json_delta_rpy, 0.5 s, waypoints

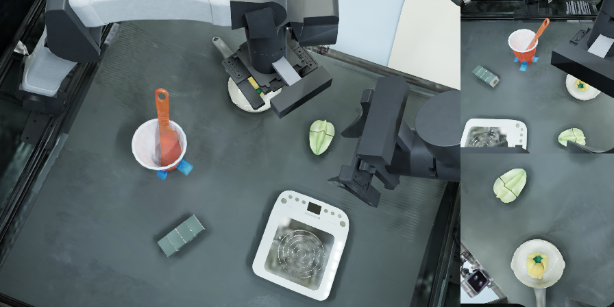R -155 -47 151, 1 16 -99, 77 -63 -10, 73. L -8 124 239, -1 -73 -68, -100 3 -1, 74. Camera 153 -2 766, -22 -7 -97, -31 95 0

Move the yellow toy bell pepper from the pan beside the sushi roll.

{"right": {"position": {"x": -11.8, "y": 1.1, "z": -31.7}, "rotation": {"roll": -5.6, "pitch": 1.8, "yaw": -3.9}}}
